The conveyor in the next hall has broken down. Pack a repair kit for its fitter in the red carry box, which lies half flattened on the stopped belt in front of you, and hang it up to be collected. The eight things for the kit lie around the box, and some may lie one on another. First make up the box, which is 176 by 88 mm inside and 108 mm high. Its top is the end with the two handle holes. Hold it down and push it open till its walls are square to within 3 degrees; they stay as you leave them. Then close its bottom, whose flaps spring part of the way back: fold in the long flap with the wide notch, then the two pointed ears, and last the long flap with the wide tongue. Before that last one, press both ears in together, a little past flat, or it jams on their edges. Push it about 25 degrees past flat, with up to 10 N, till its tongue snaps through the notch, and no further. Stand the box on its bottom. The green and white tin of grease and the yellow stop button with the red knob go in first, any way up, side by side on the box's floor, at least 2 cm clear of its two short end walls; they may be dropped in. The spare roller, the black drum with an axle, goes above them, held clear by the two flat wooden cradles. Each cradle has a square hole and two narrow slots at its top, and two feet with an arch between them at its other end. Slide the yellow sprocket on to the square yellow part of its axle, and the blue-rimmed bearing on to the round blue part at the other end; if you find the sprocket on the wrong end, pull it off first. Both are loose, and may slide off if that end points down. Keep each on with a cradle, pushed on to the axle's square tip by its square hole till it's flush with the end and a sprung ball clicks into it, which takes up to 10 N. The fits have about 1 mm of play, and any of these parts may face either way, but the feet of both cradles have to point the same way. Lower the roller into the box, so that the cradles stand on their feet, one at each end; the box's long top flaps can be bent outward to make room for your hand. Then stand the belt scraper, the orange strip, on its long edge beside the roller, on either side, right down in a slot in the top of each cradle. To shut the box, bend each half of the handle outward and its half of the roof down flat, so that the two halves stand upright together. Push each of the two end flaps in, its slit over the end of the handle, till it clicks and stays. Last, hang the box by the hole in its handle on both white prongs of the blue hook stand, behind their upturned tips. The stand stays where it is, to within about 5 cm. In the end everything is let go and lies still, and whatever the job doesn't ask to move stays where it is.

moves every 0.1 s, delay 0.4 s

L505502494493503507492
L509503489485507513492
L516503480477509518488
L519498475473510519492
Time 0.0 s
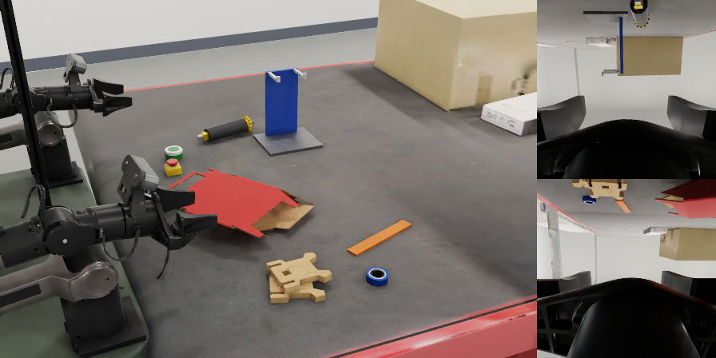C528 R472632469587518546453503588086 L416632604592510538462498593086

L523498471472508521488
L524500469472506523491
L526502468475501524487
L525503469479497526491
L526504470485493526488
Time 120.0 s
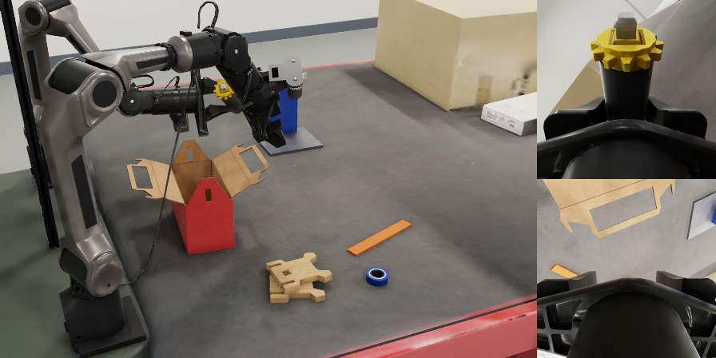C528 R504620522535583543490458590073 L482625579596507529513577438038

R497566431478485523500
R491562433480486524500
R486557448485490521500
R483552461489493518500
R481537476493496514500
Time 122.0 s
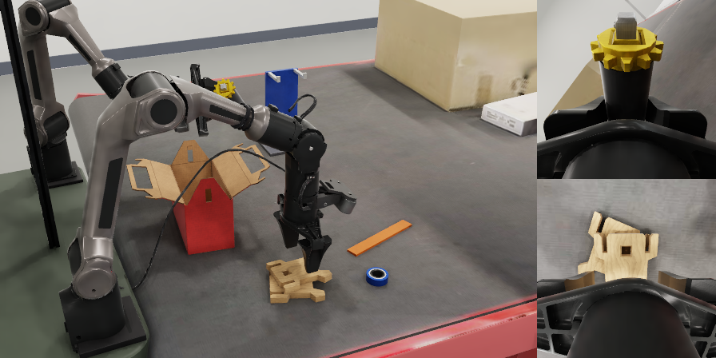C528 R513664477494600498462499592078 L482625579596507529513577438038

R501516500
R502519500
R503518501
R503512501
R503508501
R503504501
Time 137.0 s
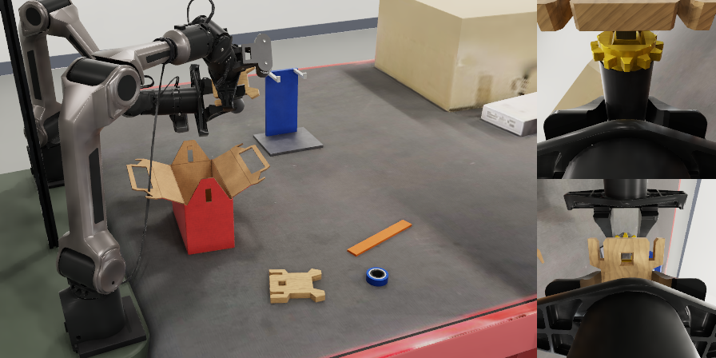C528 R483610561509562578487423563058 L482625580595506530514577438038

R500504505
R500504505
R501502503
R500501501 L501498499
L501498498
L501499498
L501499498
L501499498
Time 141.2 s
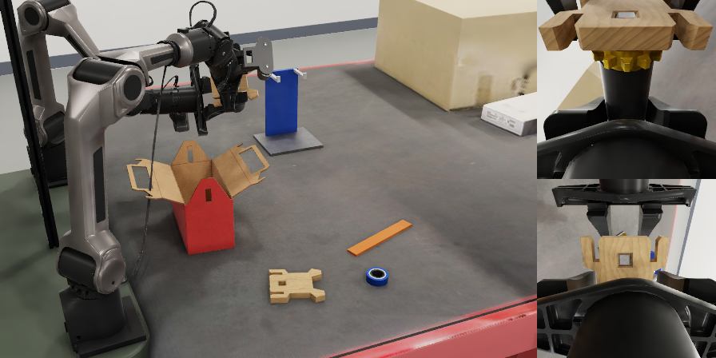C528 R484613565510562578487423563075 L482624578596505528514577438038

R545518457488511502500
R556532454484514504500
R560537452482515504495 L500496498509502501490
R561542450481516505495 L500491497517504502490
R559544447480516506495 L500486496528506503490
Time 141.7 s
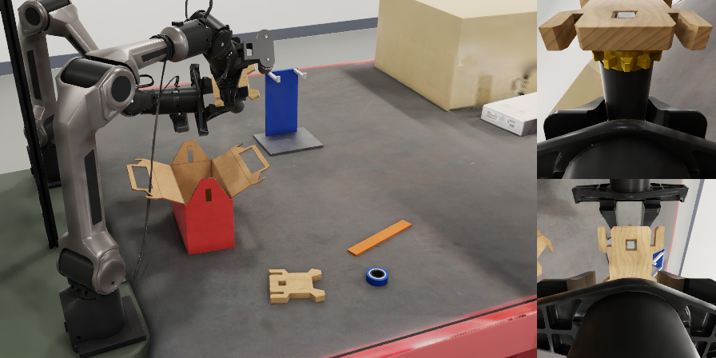C528 R487608555513564575488425566075 L482625579595507529514577437038

R557544445480516507500 L499482494536507503490
R553544442480517507500 L497480492541507503490
R550545439480517507500 L495481492544507503490
R547545435480517507500 L494481492545506503490
R545545433480517508500 L494482492545506502490
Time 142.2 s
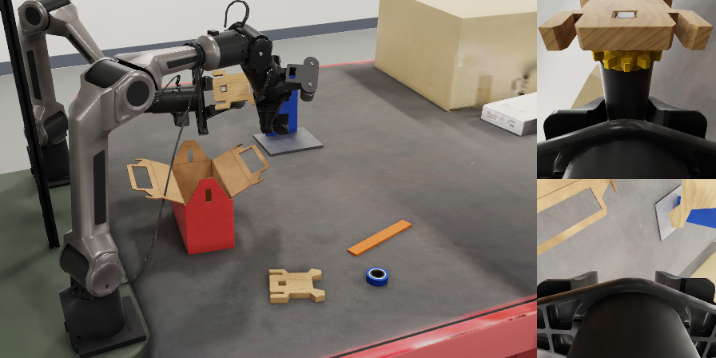C528 R510621536523580555507442581070 L482623579596504526509588453038

R541545431480517508494 L493483492545505502490
R538544429479517508494 L493485492545504501490
R534543426479517508500 L492486492546503501490
R532543423480517508500 L492487492546503500490
R526541425481516507500 L492487492545502499490
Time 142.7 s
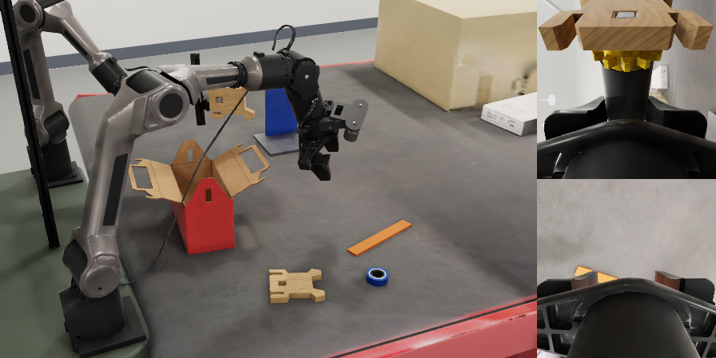C528 R531638513526592528531464588068 L482616575599496515503600509038

R522538428482515507500 L491488492545502498490
R512536445485511506500 L491489492545501497490
R505535459489508505500 L490490492545501497490
R498522473492505504500 L490490492544500496490
R496511481494503503500 L490490492544500495490
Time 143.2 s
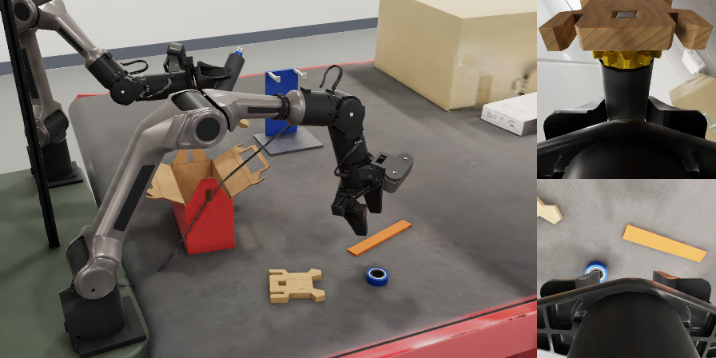C528 R545654490522597504550485585064 L480612572599491504505579561038

R494503484494502503500 L490491493544499494490
R493500485495501502500 L490492493544499493490
R493500484495501503500 L489493493543498493490
R493500485495501503500 L489493493543498492490
R494498487495501502500 L489493494542498491490
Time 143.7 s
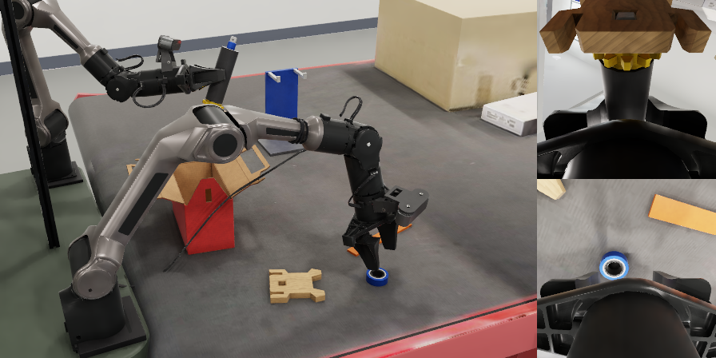C528 R550666479519598494559494581064 L478608568599487491512521597038

R494498490497501502500 L489494494542498490490
R496498495 L489495494541497490490
R498498498 L489496495540497489490
L490496496535497490490
L491497497531497491490
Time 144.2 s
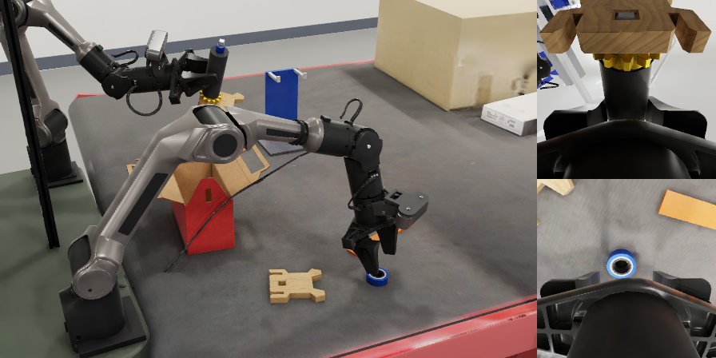C528 R549667476518598490559497581064 L474605564596485479513458590038

L494498500518497494490
L497499504507497497490
L499500507499497499490
L499500507497497500490
L500500507496497500490
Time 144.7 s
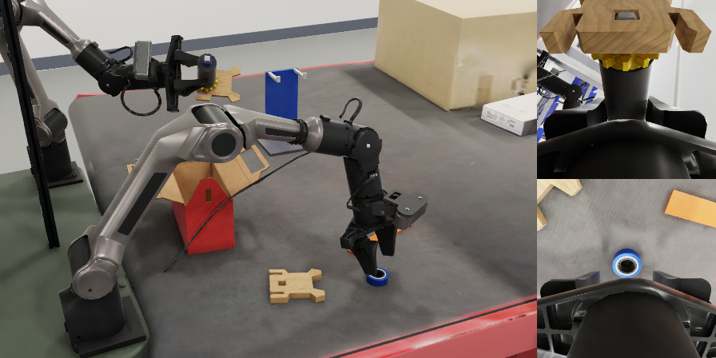C528 R548666475517598489559499580064 L470603560594485469506418557038

L500499507496497500490
L500498506496498500490
L500498505497498499490
L499498502
L500498501
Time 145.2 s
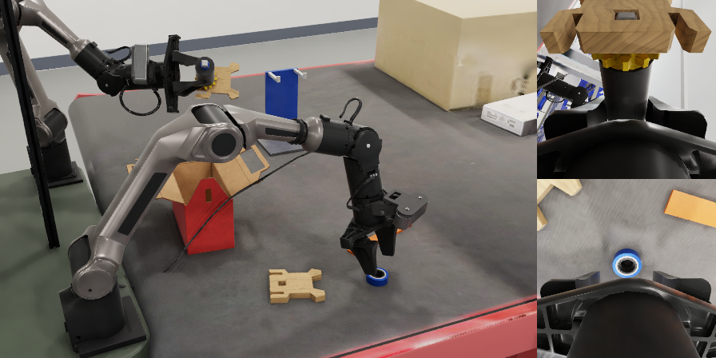C528 R548666475517598489559499580064 L470604559593485468503413549038

hold
hold
hold
hold
hold
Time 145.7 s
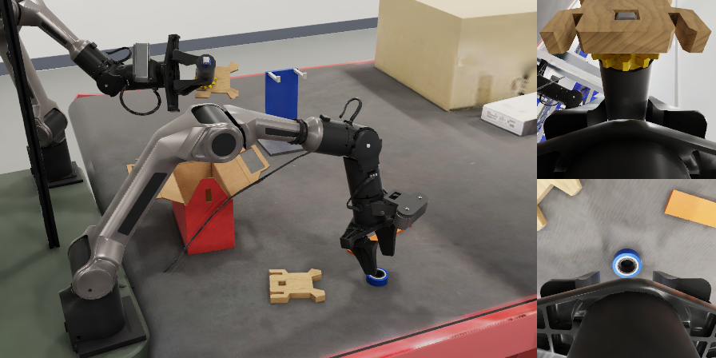C528 R548666475517598489559499580064 L470603561594484471502415552038

hold
R500508500
R501516500
R501520500
R501523500
R500521499
R500517499
R500512499
R501509499
R500508499
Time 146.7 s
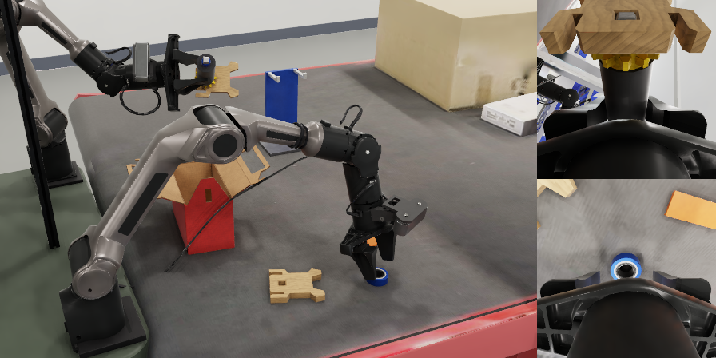C528 R549670476517598490560498580064 L470603561594483471501415552038

R500508499
R500507499
R500507499
R500506499
R500504499
R500502499
hold
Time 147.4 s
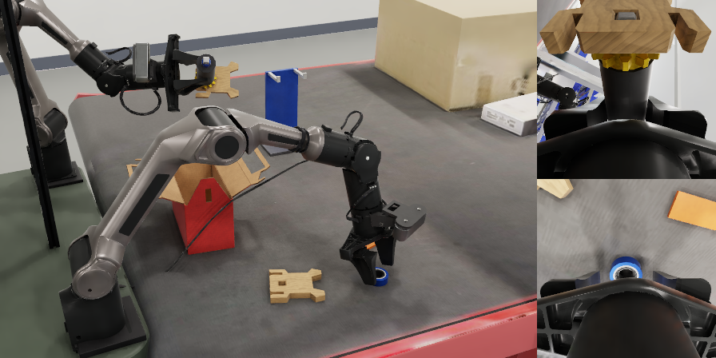C528 R549672476517598490560498580064 L470603561594484471501415552038

hold
hold
R500500499499500500464
R500500499499500500464
R500500500500500500478
R499500501500500500489
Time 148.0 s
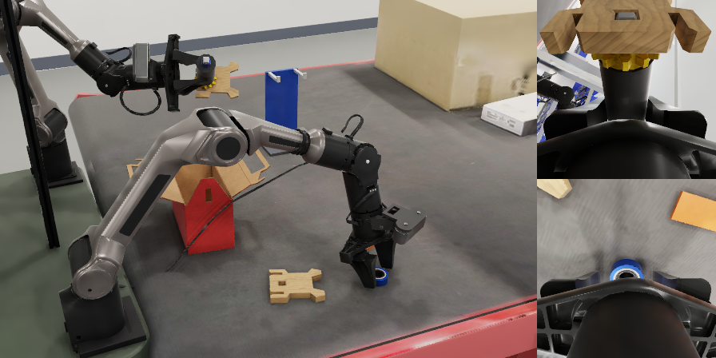C528 R549673476517598490559498580064 L470603561594484471501415552038

R499500501500500500489
R499500500500500500489
R498488502
R497477503
R487466514504500500490
R479456525508500500490
R468448539512501500490
R459447547515501500490
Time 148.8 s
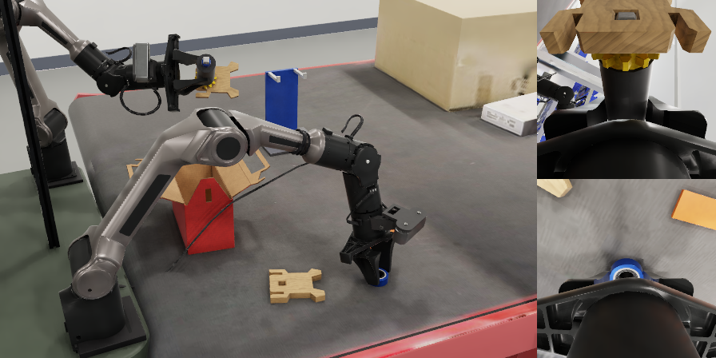C528 R549673475517598489560499580040 L470603561594484471501415552038

R452446549517501500490
R450445549518501500490
R450445548520501500490
R450446548520500500490
R449447548521499500490
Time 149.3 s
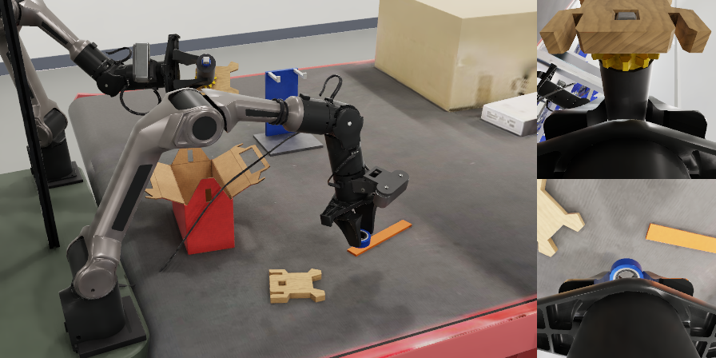C528 R541658483517598497561491579040 L470603561594484471501415552038

R448448549522498501490
R447449549523497501490
R446449549524496501490
R445449549525495501490
R445448549525494502490
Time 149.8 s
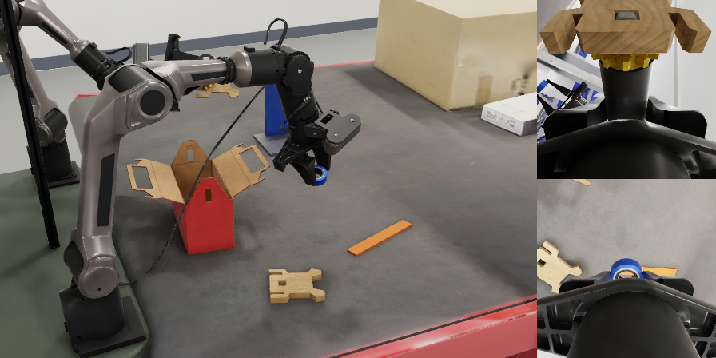C528 R520632502521595523561469573040 L470603561594484471501415552038

R444448548525493502490
R444448547526492503490
R444448545526491503490
R445448544526491504490
R451456541523491504490
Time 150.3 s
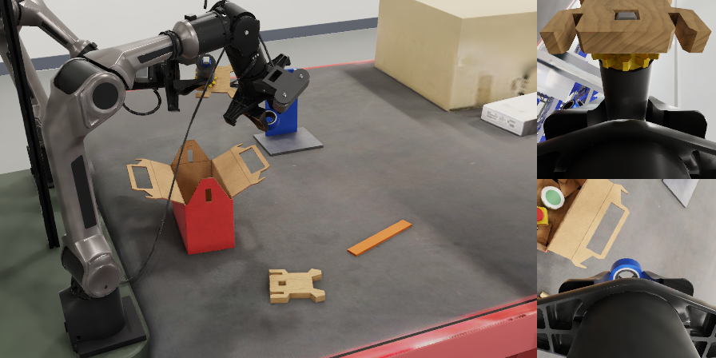C528 R498611517520585549557449565040 L470603561594484471501415552038

R458462538521492505490
R474480539515495504490
R486495542511497503490
R496500535508499503490
R502501527506500502490
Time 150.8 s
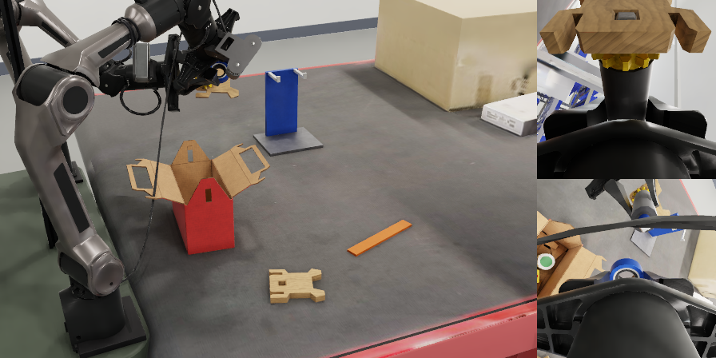C528 R478594528513570570551435556040 L470603561594484471501415552038

R504500520505500502490
R504498518505500502490
R503498518506500502490
R503498518506500502490
R502497515505500502490
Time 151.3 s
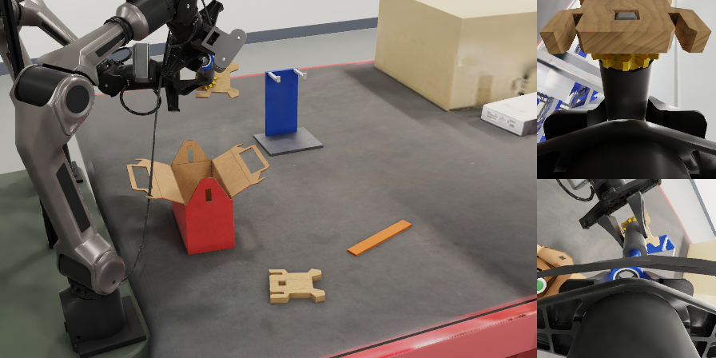C528 R470590536508564576550431553040 L470603561594484471501415552038

R500497509503499501490
R499497505
R499495502
R499496501
R499497500
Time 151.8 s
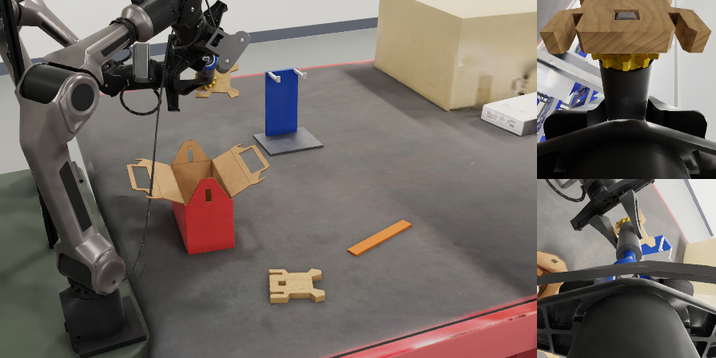C528 R471591540508562578551430550040 L470603561594484471501415552038

hold
hold
hold
hold
hold
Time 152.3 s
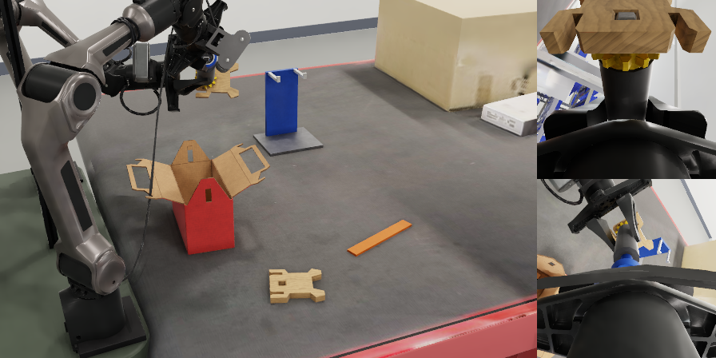C528 R471591541508561579551430550040 L470603561594484471501415552038

R500501500
R499502501
R499503502
R499504504
R500505505
R501506505
R502508505
R503509506
R503510507
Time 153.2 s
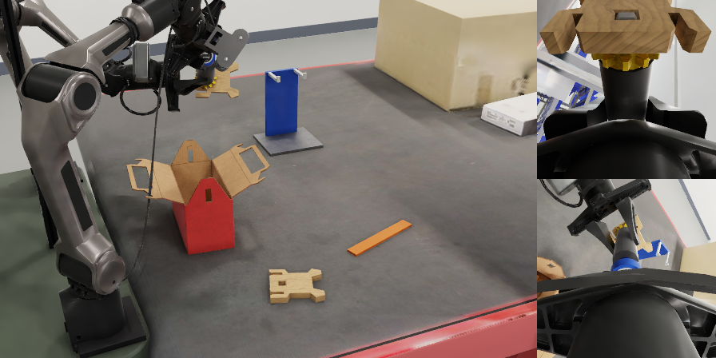C528 R470590542507560579550429549040 L470603561594484471501415552038

R502511508
R502511509
R501512510 L499499498
R500514512 L498499498
R499515513 L498499497
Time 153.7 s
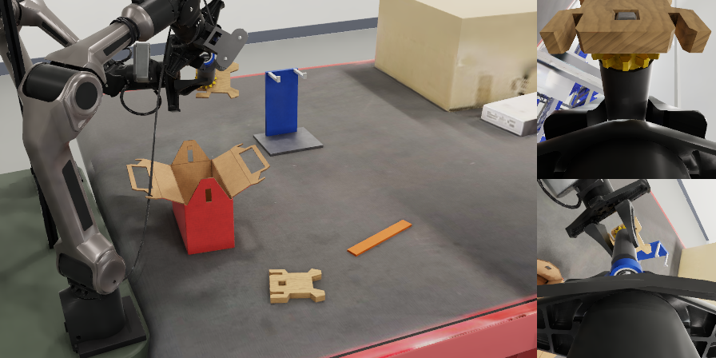C528 R470590543508560580549428549040 L470603562594484471501415552038

R498516515 L498498496
R498517516 L498497495
R498517514499500503490 L498497494
R497515512499500503490 L498496493501503499490
R496515511499500503490 L497495492501503498490
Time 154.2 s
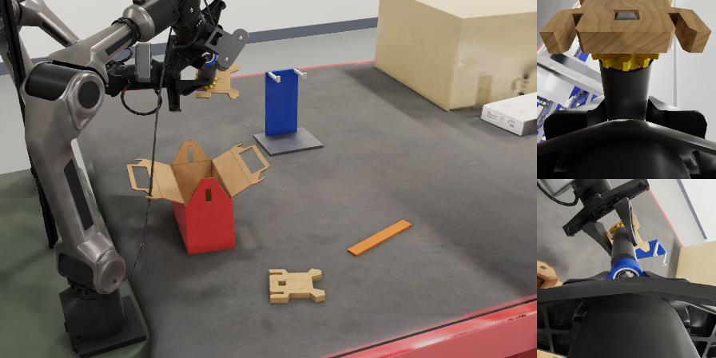C528 R471591545510560580549427548040 L470604563595485473501415553038

R496515510499500503490 L497495492501503498490
R496515510498499503490 L497494491502503497490
R496514510498499503490 L497494491502503497490
R495514509498499503490 L497494491502503497490
R495514509498499503490 L497494491502503497490
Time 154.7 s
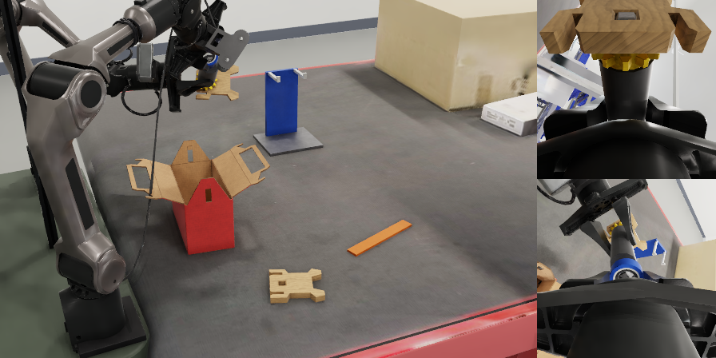C528 R472592546511559580549427548040 L471605564596486474502416554038

R496514509498499503490 L497494491502503497490
R495514509498499503490 L497494491502503497490
R496514509498499503490 L497494491502503497490
R496514509498499503490 L497494491502503497490
R495514509498499503490 L497493491502503497490
R495514509498499503490 L497493491502503497490
R496509501498499503490 L497494491502503497490
R497504492498499503490 L497494491502503497490
R499499484498499503490 L497494491502503497490
R500494477499499503490 L497494493502503497490
R501495483 L499495498
R502498490 L501497504
R501503498 L503501510498496502490
R501507502 L503503511498496502490
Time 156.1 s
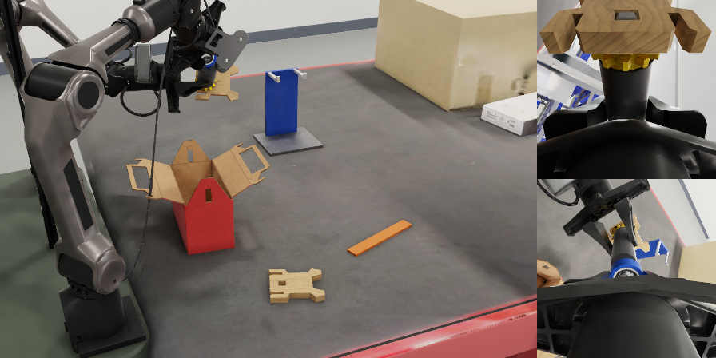C528 R471591543508560579550429549040 L470605561595485471503415553038

R501507502 L503504510498497502490
R501506502 L503505508498497503490
R502506501 L502505506498498503490
R501506501 L502505505499498503490
R501505501 L501504503
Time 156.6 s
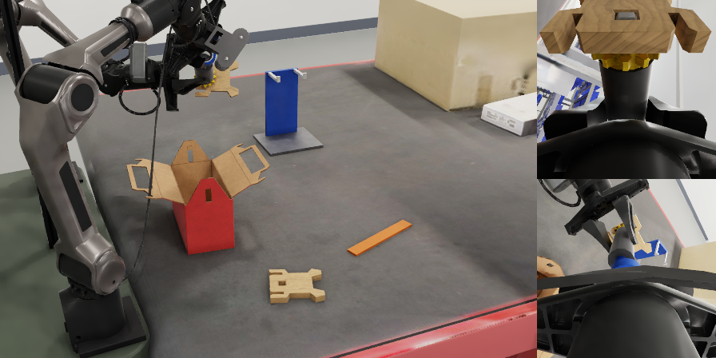C528 R471589540508560580550428549040 L469602559593482468501414551038

R501505501 L501503502
R501504501
R501503500
R501502500
hold
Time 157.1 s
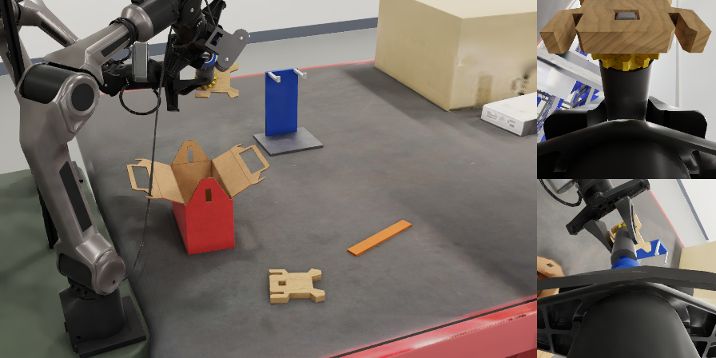C528 R471590541508560580550429549040 L470603560594484470502414552038

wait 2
R500501500
R500503501
R500503503
R500502504
R500502504
R500502503
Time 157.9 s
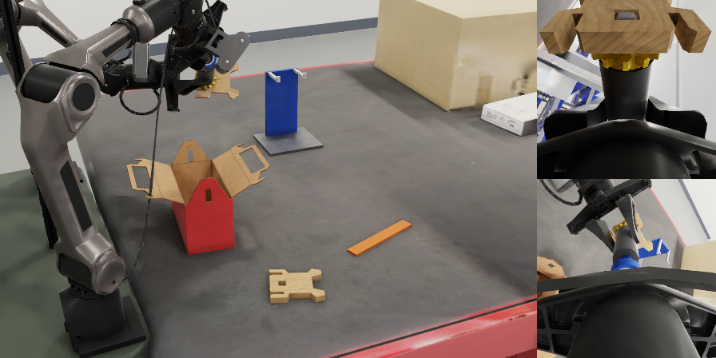C528 R471591541508560579551429549040 L470603561594484470502414552038

R500502504
R500502504
R500503505
R500503504
R500502503
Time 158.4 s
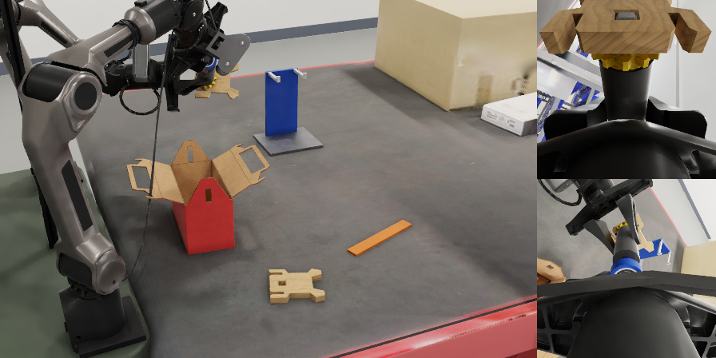C528 R471592542507560580552429549040 L470603561594484470502414552038

hold
hold
hold
hold
R500501502
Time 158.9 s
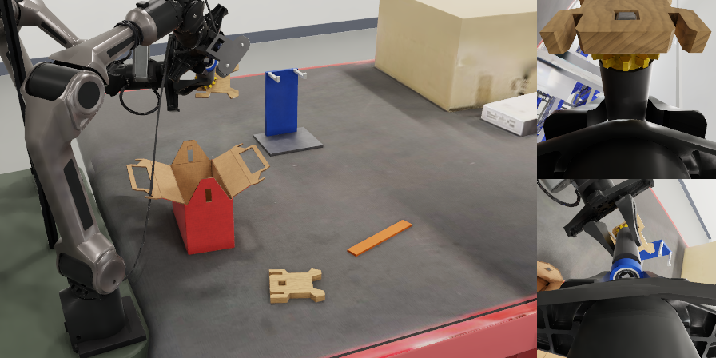C528 R471593544507560579552430549040 L470603561594484470502414552038

R499503505
R499504508
R499506510
R500505509
R500504508
R500503505
R499502503 L499499498
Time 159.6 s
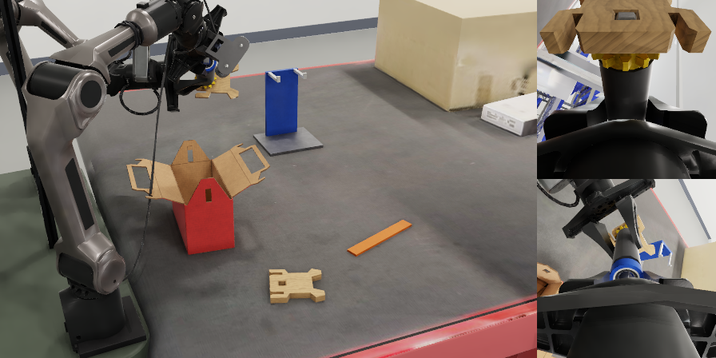C528 R470595546507560579551429549040 L470603561594484470502414552038

R499502502 L499499498
R499502502 L499499498
R498502502 L499499498
R499502502 L499499498
R499502502 L499499498
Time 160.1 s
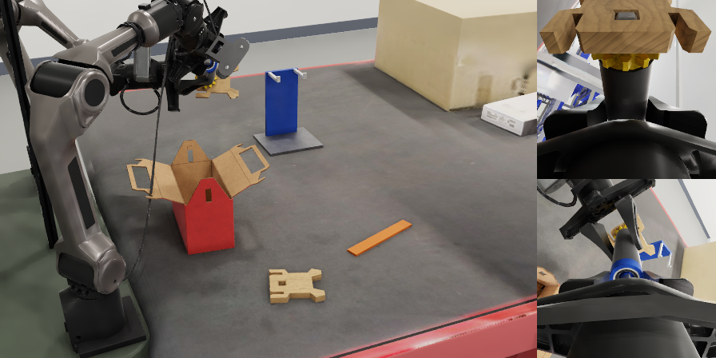C528 R471595548508560580551429548040 L470604562595485471502414552038

R499501502 L499498498
L499498498
L499498498
L499498498
L499497498
L499498498
R499500500500500500519 L500498498
R499500500500500500519 L500498498
R499500499500500500513
R502496497 L502500504
R503496496 L502501506
R503496496 L502501505
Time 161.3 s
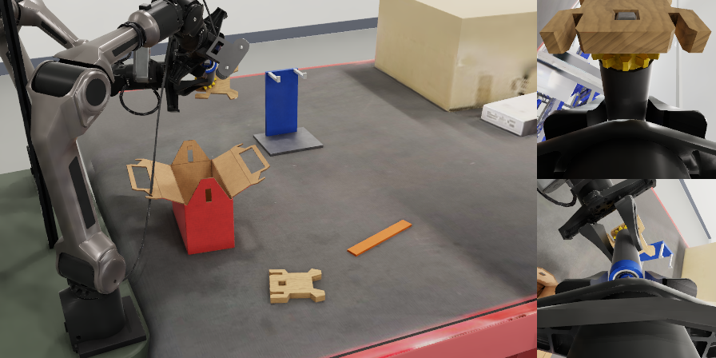C528 R470597549507561579551430549050 L469604561594485470503415552038

R503496497 L502502505
R503489484 L502502504
R504483472 L502502504
R514494463495501497500 L501502503
R522510460490501494500 L501502502
R533532456484501492507 L501502501
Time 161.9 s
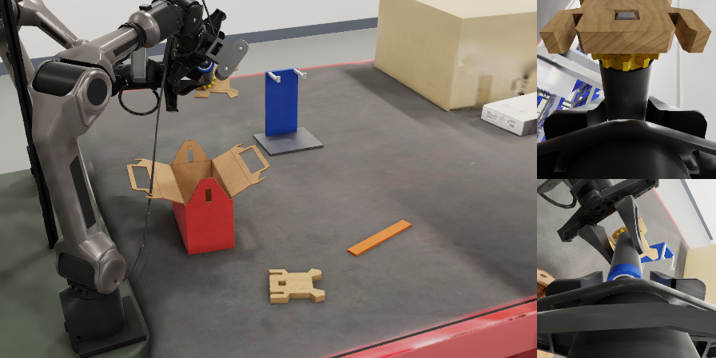C528 R470597549507561579551430549057 L469603560594484469502414551038

R541547452479500490507
R542556448475498489507
R540559446474496490500
R536562444472493492506
R533564443471492493505
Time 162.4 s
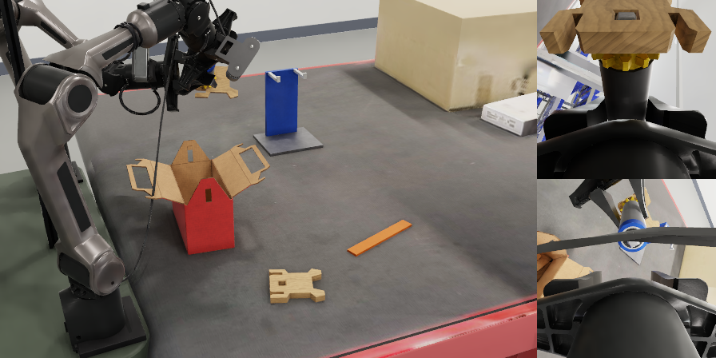C528 R479597534515566574548430553062 L469603561594484470502414552038

R529568442470489496506
R527571442470487498500
R526571441471485499506
R524571441471484500500
R522570440472482502505
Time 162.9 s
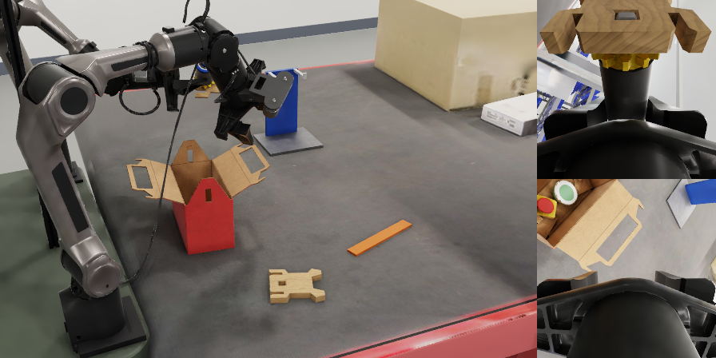C528 R495617512522584550536445576071 L469603561594484470502414552038

R520569439472482504500
R518565440475482505500
R515561442477483506500
R508554454483487506500
R502549466487490505500
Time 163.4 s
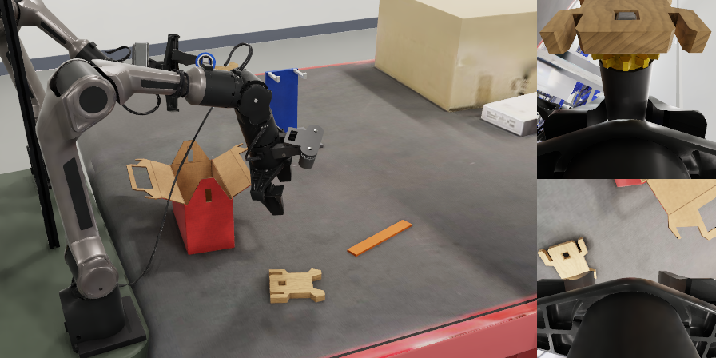C528 R506643490519596522518474595079 L469603561594484470502414552038

R496533479492494505500
R493520486494496505500
R491510490495498505500
R489508491495498505500
R489508491495498505500
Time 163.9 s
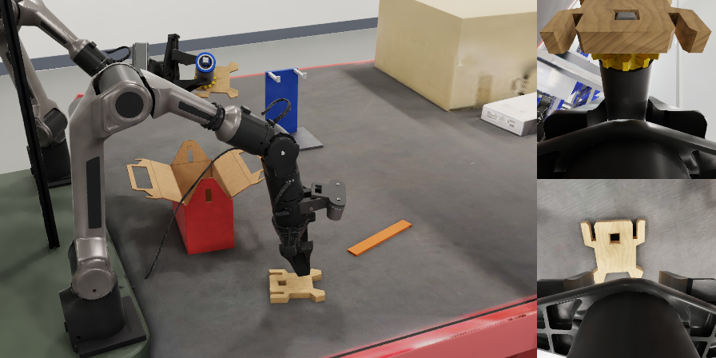C528 R514663474515599506502494600080 L469603561594484470502414552038

R489508491495498505500
R490507493496499505500
R492505495497499504500
R494503497498500503500
R497502499
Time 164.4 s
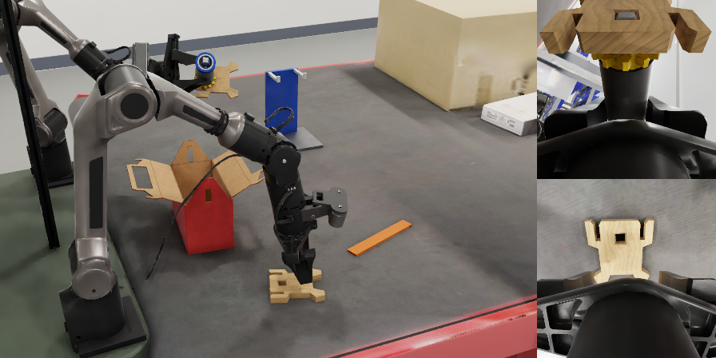C528 R514665472515599504500496600080 L469603561594484470502414552038

R498501500
hold
hold
hold
R500508500
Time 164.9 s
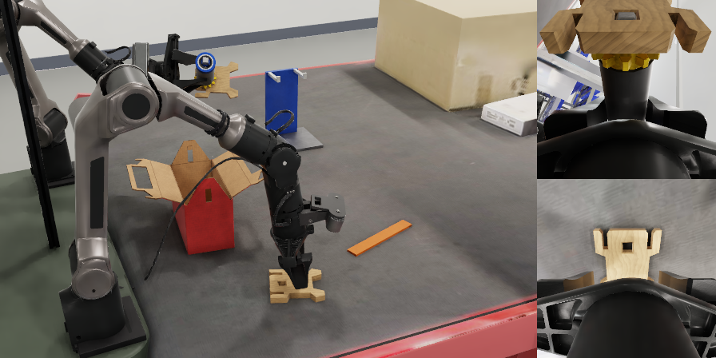C528 R512667471511599501499499600080 L469603561594484470502414552038

R500516500
R501519501
R503518502
R503512502
R503508501
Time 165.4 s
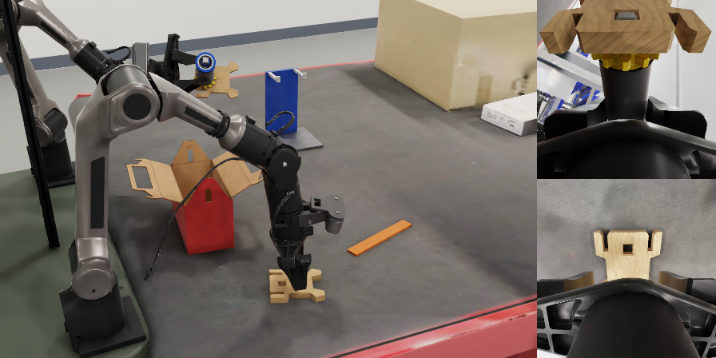C528 R512668470510599501500499600080 L469603561594484470502414552038

R503503501
R503501501
R503500501
R503500501
R503500502
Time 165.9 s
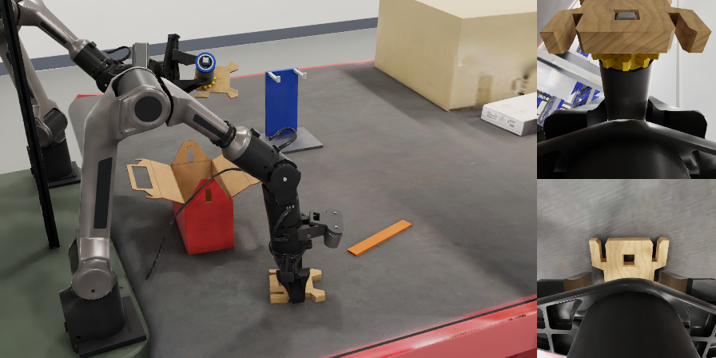C528 R511674470509600500500500600080 L469603561594484470502414552038

R502500501
hold
hold
hold
R500499501500499500466
